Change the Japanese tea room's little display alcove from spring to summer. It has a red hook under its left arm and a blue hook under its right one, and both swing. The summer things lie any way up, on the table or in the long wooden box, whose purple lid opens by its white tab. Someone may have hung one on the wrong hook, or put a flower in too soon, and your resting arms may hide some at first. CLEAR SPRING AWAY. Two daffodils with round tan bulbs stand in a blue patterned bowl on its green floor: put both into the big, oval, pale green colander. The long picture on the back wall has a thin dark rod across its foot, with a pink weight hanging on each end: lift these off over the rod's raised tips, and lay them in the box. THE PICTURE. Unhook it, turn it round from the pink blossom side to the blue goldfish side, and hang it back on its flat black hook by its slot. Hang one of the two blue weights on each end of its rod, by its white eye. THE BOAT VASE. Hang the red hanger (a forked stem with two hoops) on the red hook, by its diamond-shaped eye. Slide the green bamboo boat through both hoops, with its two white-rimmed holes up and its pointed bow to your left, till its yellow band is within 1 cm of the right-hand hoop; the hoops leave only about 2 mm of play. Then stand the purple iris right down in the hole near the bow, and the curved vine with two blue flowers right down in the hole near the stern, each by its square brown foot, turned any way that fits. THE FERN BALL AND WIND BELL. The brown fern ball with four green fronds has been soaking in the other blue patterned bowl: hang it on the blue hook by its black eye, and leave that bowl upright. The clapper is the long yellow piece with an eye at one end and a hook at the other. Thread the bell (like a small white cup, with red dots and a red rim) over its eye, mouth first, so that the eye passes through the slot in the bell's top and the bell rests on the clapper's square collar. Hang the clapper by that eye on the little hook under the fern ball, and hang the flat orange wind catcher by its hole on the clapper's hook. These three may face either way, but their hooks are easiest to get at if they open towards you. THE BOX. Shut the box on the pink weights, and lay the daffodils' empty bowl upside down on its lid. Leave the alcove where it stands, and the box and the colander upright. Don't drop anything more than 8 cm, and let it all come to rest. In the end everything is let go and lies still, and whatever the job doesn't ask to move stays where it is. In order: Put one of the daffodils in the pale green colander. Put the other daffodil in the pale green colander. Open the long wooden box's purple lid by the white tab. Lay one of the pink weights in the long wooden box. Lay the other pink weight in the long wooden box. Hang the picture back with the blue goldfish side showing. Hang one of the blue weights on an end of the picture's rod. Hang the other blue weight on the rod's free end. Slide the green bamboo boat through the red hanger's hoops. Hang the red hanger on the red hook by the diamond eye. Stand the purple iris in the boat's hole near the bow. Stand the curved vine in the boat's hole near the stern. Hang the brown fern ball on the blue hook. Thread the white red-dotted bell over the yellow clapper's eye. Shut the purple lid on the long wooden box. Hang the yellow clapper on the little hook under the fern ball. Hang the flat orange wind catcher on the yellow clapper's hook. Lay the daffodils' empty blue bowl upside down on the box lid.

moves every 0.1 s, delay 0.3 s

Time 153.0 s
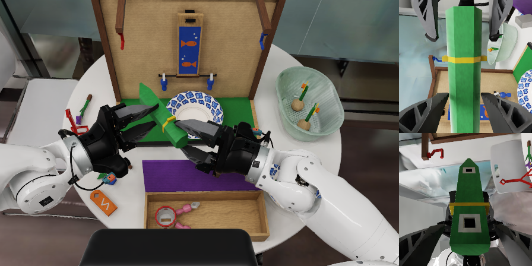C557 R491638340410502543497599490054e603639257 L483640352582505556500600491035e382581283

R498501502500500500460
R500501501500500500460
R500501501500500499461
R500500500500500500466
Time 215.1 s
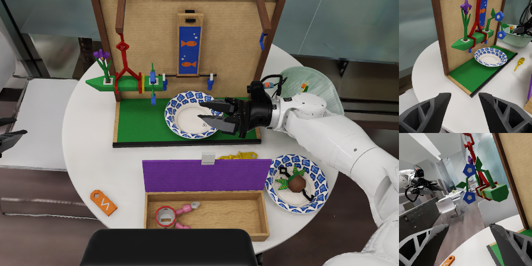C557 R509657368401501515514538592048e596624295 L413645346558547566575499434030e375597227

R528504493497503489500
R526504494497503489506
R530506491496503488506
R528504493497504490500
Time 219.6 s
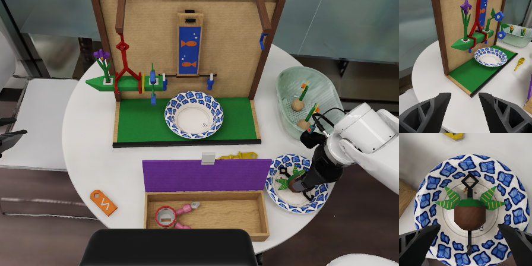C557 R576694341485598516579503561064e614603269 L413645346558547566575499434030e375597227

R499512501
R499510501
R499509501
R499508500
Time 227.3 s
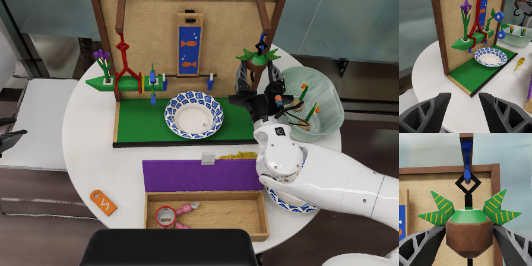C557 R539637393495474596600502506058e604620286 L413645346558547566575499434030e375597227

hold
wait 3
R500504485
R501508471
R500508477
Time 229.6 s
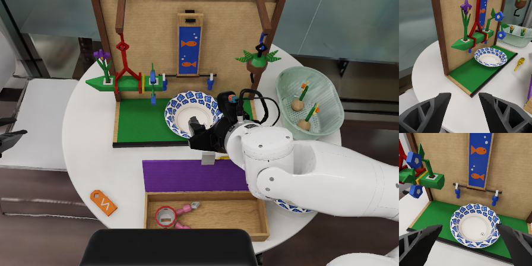C557 R507649357472556578594498535059e604613290 L413645346558547566575499434030e375597227

R479506480488492495500
R482502486492494498500
R485503487493495497500
R481509479489492495500
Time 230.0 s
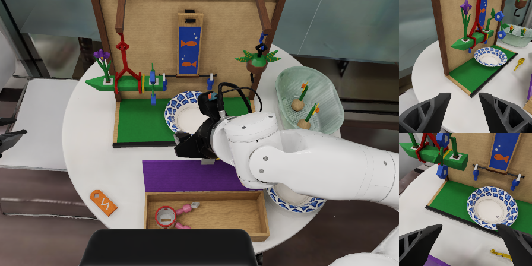C557 R499651349467569564589500546060e598613297 L413645346558547566575499434030e375597227

R482506482491492496500
R486510482493494495500
R485515477492494494500
R484518474491493494500
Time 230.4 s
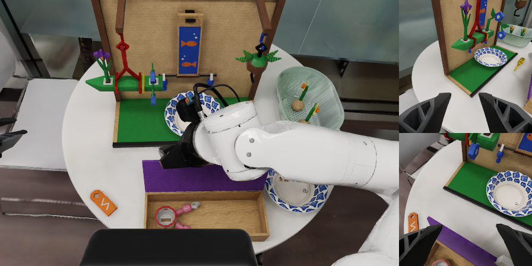C557 R492653341466579552584501554060e591613305 L413645346558547566575499434030e375597227

R489521477493495494500e484489515
R493526477494497494500e486487514
R496528478494498493500
R497520484496499495500
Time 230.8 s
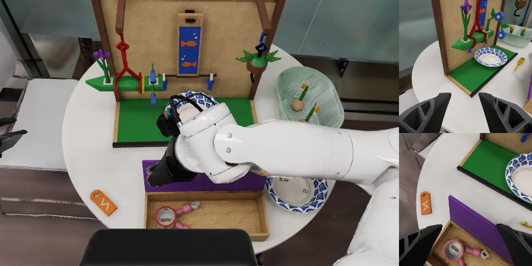C557 R487661331469587540580501560060e585613310 L413645346558547566575499434030e375597227

R499521486496501496500
R501528485494503496500e490495507
R501532483494503496500e489492508
R503522490497502496500
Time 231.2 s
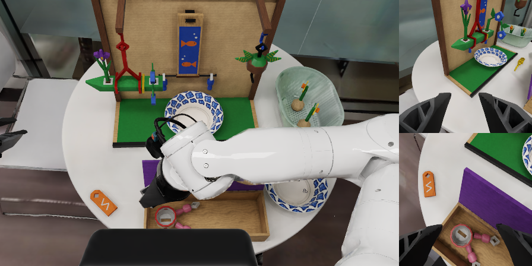C557 R486670324476591534579498561060e579611314 L413645346558547566575499434030e375597227

R502519491496502497500
R502519493496504498500
R503518493496504498500e495494504
R502514494497502499500e495489505
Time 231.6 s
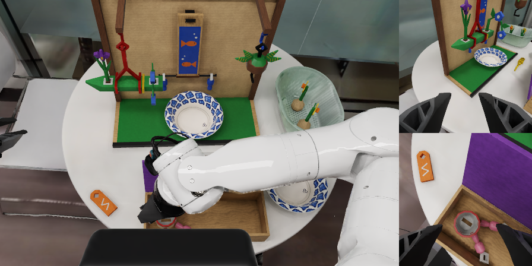C557 R486680319482594528581499558060e576610316 L413645346558547566575499434030e375597227

R502511497498501499500
R502509497498502499500
R501507498
R501507498499501499500e496492504
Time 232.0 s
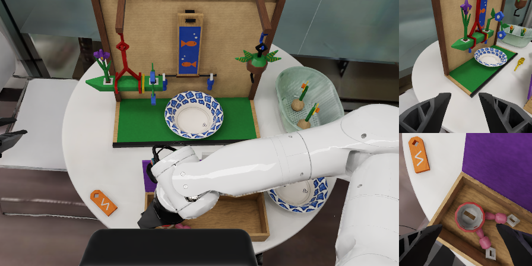C557 R487687316484596524583500555060e574610317 L413645346558547566575499434030e375597227

R500507497e495490505
R501506499499501499500
R501506498
R500503499
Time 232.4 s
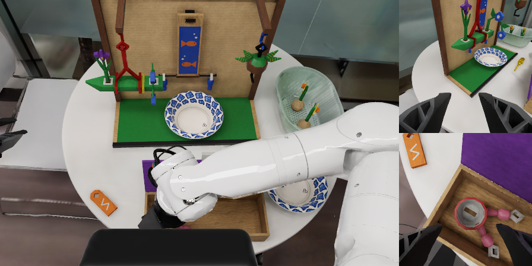C557 R488689315486596523585500553060e573609318 L413645346558547566575499434030e375597227

hold
hold
hold
R499511503
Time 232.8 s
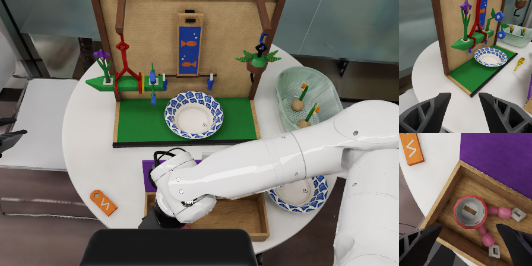C557 R488691315487597522585500553060e572609318 L413645346558547566575499434030e375597227

R498520505
R500520504
R499515503
R499513503
R499511502
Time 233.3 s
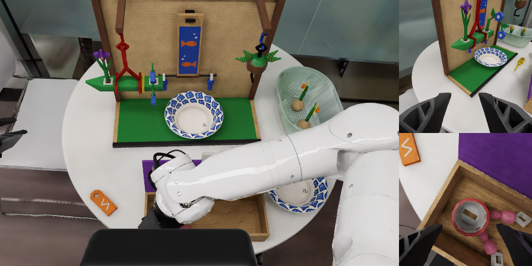C557 R487696316486596523585500553060e571611318 L413645346558547566575499434030e375597227

R500507502
R500506501
R500506501
R499506501
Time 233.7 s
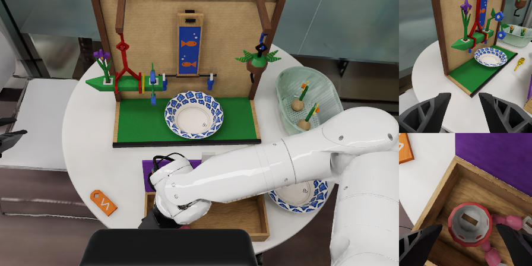C557 R487700317486596522585500553060e570614318 L413645346558547566575499434030e375597227

R499506502
R499507501
R500505500
R499502499
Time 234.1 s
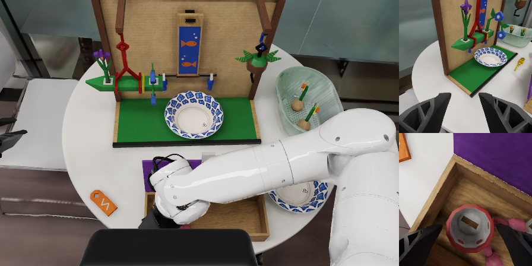C557 R486703318486596523585500553059e570614318 L413645346558547566575499434030e375597227

hold
R499501499499500500460
R499501499499500500460
R500500500500500500460
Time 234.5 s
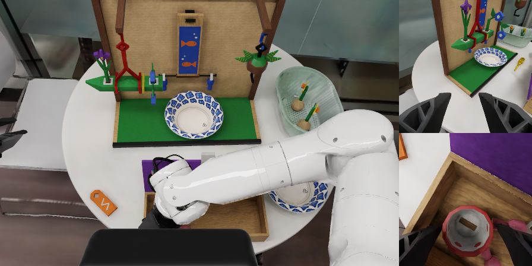C557 R487704318487596523585499553059e569615318 L413645346558547566575499434030e375597227

R500500500500500500460
R500500500500500500460
hold
hold
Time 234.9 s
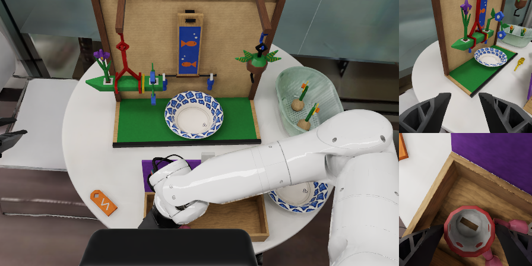C557 R486704318487597522585500553051e569615318 L413645346558547566575499434030e375597227

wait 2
R500489500
R500477500
R500466500
R501463498
R501474498
R500475502503497500490
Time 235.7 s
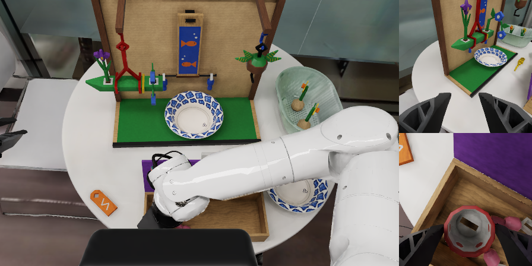C557 R487696317487597522585500552051e570612318 L413645346558547566575499434030e375597227

R501469505505496500490
R499463508506496500490
R500477504503497500490e499475502
R499477508505496501490e501473501
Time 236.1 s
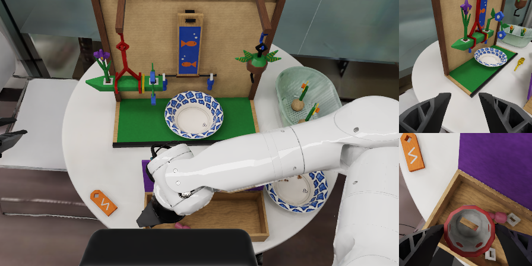C557 R487684318486596525584498555051e572605319 L413645346558547566575499434030e375597227

R501471512508495500490
R500466514509494501490
R500476510506496501490
R499479514507496503490
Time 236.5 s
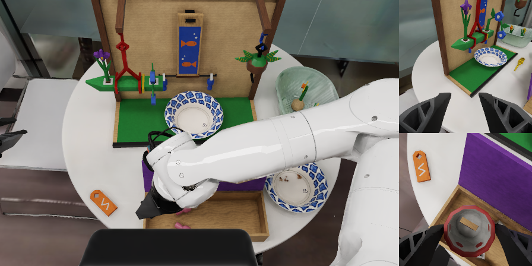C557 R487673322484594531581494559051e573596319 L413645346558547566575499434030e375597227

R499475520510494504490e513482491
R499474521510494504490e514482490
R499478524512494506490
R498481528515494509490
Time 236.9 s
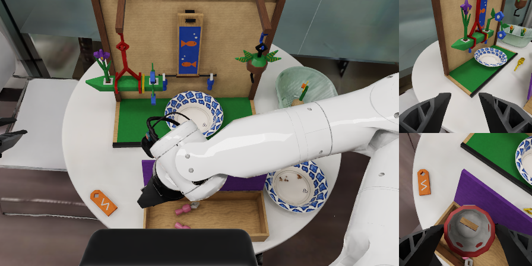C557 R486663328477588541576490564051e577591317 L413645346558547566575499434030e375597227

R498486526516495509490 L510500498495500494506
R498493522515495509490 L520501495489500488506
R497497518514496510490 L524502494487501487509
R498500515514497509490 L524502494487501487507
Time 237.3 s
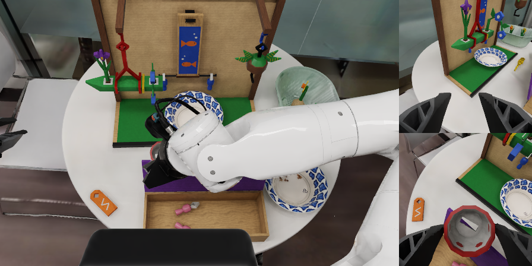C557 R484654340464574556572484567051e584590312 L415645345560547565575495435032e375597228

R496502511515497509490e511523491 L524502494487501486509
R496503509515498509490e509525492 L523503494486501486507
R496504504515498508490 L523503493486501486509
R495504501516498507490 L523503493487501486506
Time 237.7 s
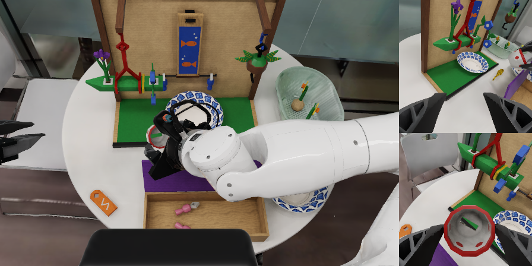C557 R482652348450552569571479567051e590596308 L426645343570544556570467437044e373597233

R495504498516498507490 L523503493487501486509
R494504497516498507490 L523503494486501486507
R494503494516499506490 L523503494486501487509
R494502491516499505490 L523504493486501487506
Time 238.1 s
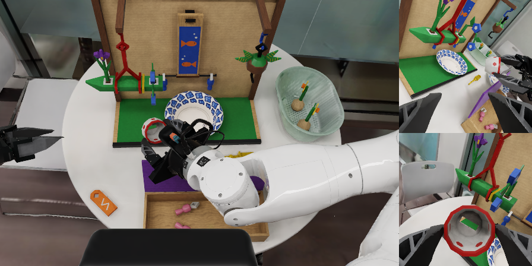C557 R479651350443526578572472563051e591605307 L436645341580538547560441445055e372597239

R493500488517498505490e491526500 L523504493486501486509
R493500487517498505490e491528499 L523504493486501486507
R493499484517499504490 L524504493486501487505
R493497482518499503490 L524504493486501487500
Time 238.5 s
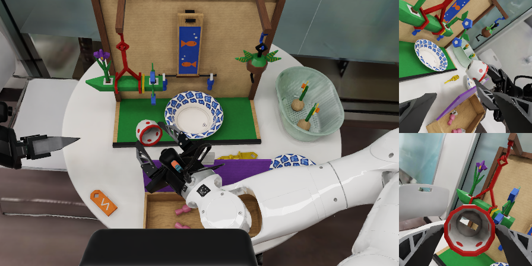C557 R476650346439499579574463556051e587613308 L446646339588528539544420459066e372597246

R492496482516498503490 L521504493488501487500
R494497484513499502490e496524491 L517504494490500489500
R495497487511499502490e500524487 L514503495491500492500
R499500494505500501490 L509502497495501496500
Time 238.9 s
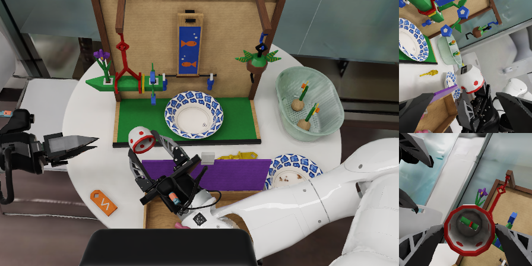C557 R473648339438475574576455547051e583623307 L456646336593516534525407474070e372597252

L508501497496501496500
L507501498496500495500
Re506508490 L507502497496500496500
Re507510488 L506502498496500497500
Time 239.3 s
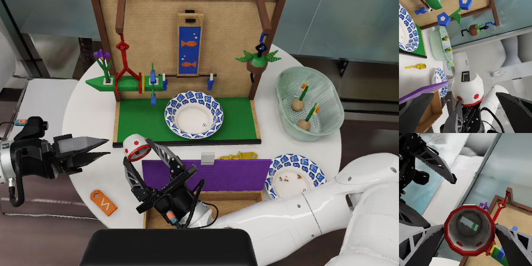C557 R472647335438467571576452544051e583629305 L460646335594510532516403483070e372598257

R502500502 L506501498496500497500
L507501497496501496500
L507501497496501496500
L504502499498500498500
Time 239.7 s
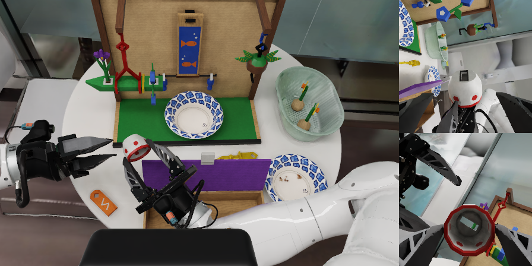C557 R472647335438466571576452543051e584631302 L462647335594507532511401488070e373599259

Re503505493
Re503505493
hold
hold
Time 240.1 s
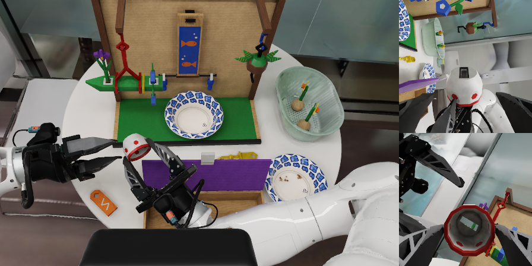C557 R472647335438466571576451544051e584631302 L464647334595504531508401491070e373599260

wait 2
L509500502
L516501503499500500500
L517500502
L514500502
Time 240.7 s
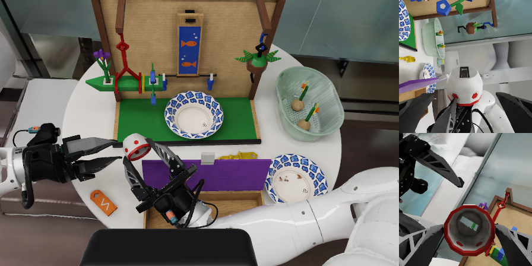C557 R472647336438466571576452543051e585632301 L465647335595504532508401491070e373599262

L509499501
L507499501
L507499502
L508499501
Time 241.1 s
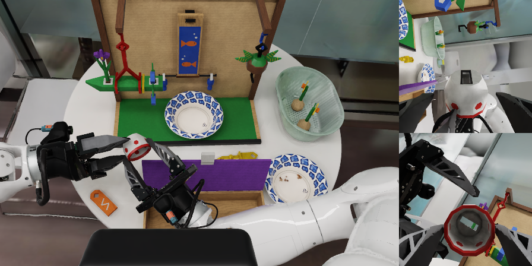C557 R472647336438466571576452543051e585632301 L471648336595505531507401492070e374600265

L508499501
L508500502
L507499502
L504499501499500500460
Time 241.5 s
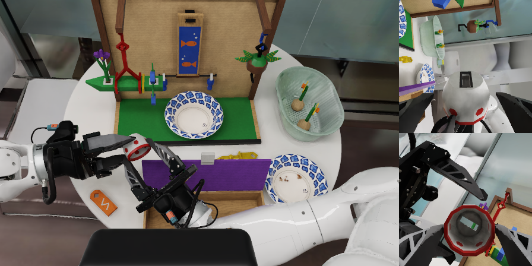C557 R472647336438466571576452543051e585632301 L474648336595505532508401492070e374600267

L501499500499500499460
L501499500500500499460
L501500500500500500460
L501499499500500500460
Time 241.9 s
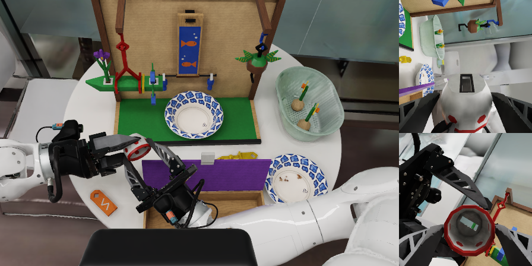C557 R472647336438467571576451543051e585632301 L475648337595504532507401493051e375601268

L500499499500500500460
L500500499
L501500500
hold
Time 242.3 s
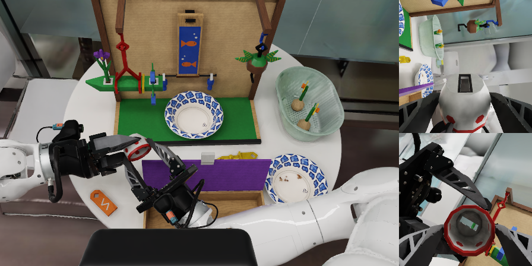C557 R472647336438467571576451543051e585632301 L475648337595504532507401493051e375601268

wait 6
R500500500500500500520
R500500500500500500520
R500501500500500500516
hold
hold
hold
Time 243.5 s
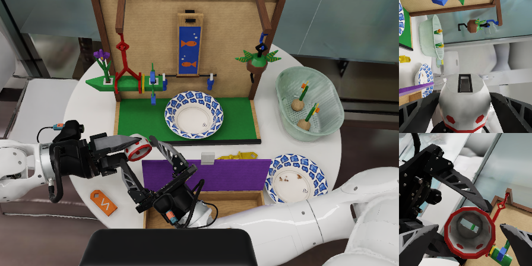C557 R472646335438466571576452543069e585632300 L476648337595504532507401493051e375601268

hold
R510506490
R519511479
R519513477
R522512485495497498496e526493477
R527511490491494496500e536479472
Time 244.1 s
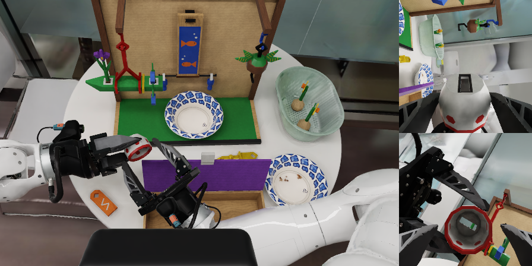C557 R476648331438466571576451543070e588631298 L476648337595504532507401493051e375601268

R532508500487493495490
R529506506485491494491
R530504510486491494488
R530503509486491494492
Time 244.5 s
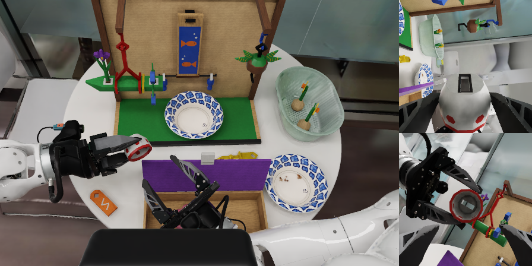C557 R486654327431478569570454556063e600624288 L476648337595504532507401493051e375601268

R531503509486491494488
R530503510486491494491
R530503511486491494488
R531503512487491494492
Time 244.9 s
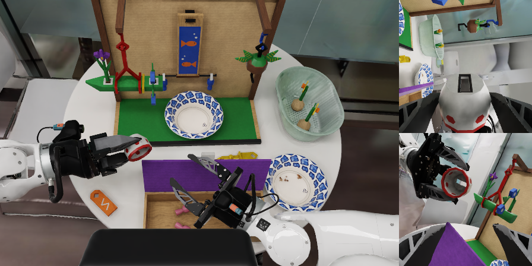C557 R498657330420500559555463575048e612608275 L476648337595504532507401493051e375601268

R520501509494496497500
R517501509494497497500
R517503505490494496500
R521502510493495496500
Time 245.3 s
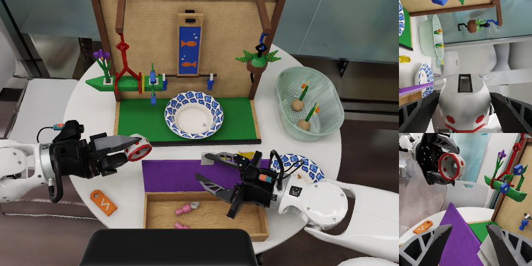C557 R508658334414516548543474586037e615601264 L476648337595504532507401493051e375601268

R512501506496497498500
R510502505496498498500
R510502503495497498500
R510501505496498498500
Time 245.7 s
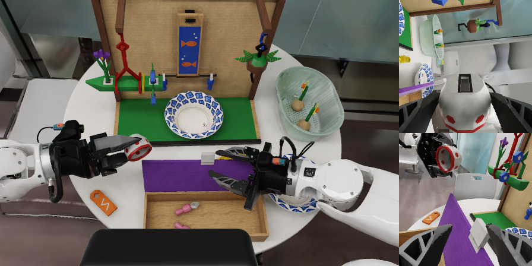C557 R513660335411525539535482592037e616600262 L476648337595504532507401493051e375601268

R508501504497498498500
R507501503497498498500
R507501503497498499500
R506500503497498499500
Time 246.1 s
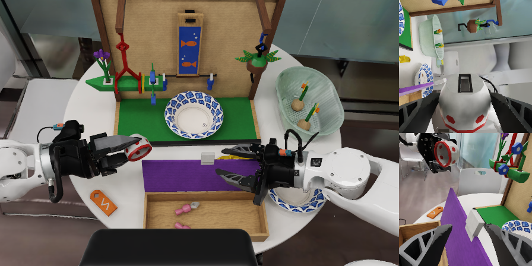C557 R517661336410530533531487594037e616599262 L476648337595504532507401493051e375601268

R506501503497499499500
R504500502
R502500501
hold
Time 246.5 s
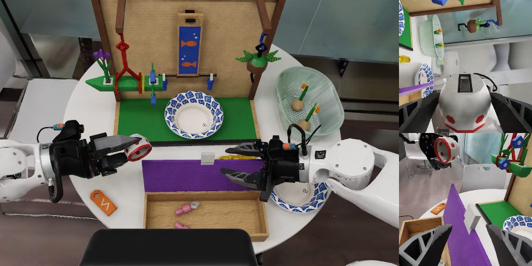C557 R519661337410532529528491596037e616599263 L476648337595504532507401493051e375601268

hold
R488504506
R475509512
R472511509499499500490
R476511507499500499490
